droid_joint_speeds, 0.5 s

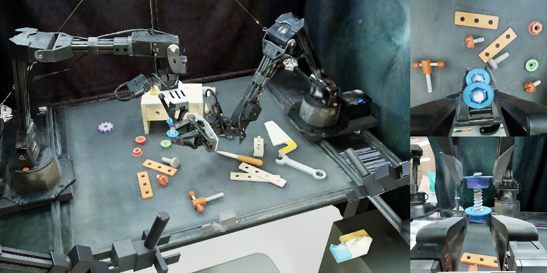R joints 8 32 31 1 -76 0, -89 85 154, -15 97 21, 99 15 -1, 23. L joints -12 12 -9 0 92 163, -88 73 207, 2 8 -100, 100 7 2, 33. Camera -948 278 831, 75 -26 -61, -32 -95 0

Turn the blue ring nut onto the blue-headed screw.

[0.00, 0.00, 0.00, 0.00, 0.00, 0.00, 0.76, -0.02, 0.00, 0.00, 0.00, -0.01, -0.23, 0.12]
